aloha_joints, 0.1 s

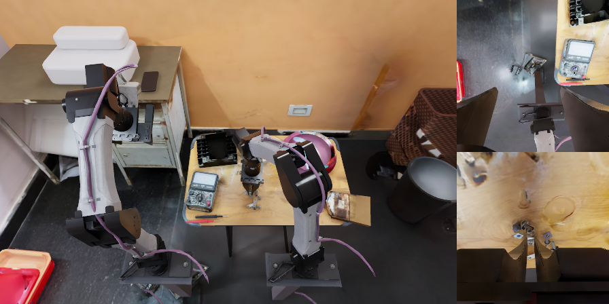R joints 27 110 71 -52 0 33, 261 -71 15, -2 0 -100, -10 -100 0, 9. L joints 10 85 111 -88 6 11, 273 269 312, 48 -1 -88, -3 -100 -1, 87. Camera -178 -24 905, 57 4 -82, 2 -100 -3
[0.177, 1.484, 1.939, -1.532, 0.099, 0.187, 1.00, 0.479, 1.924, 1.242, -0.906, -0.008, 0.578, 0.11]

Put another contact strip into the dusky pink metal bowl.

[0.177, 1.484, 1.939, -1.532, 0.099, 0.187, 1.00, 0.470, 1.814, 1.254, -0.913, -0.009, 0.567, 0.00]
